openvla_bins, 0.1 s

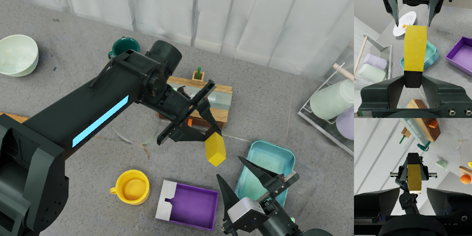R 103 97 562, -56 -73 40, -65 68 34, 54. L 74 33 640, 76 53 38, -64 69 33, 32. Camera 780, 0 -39 -92

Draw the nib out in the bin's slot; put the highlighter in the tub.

126 126 130 130 129 129 161 128 128 128 128 128 128 0
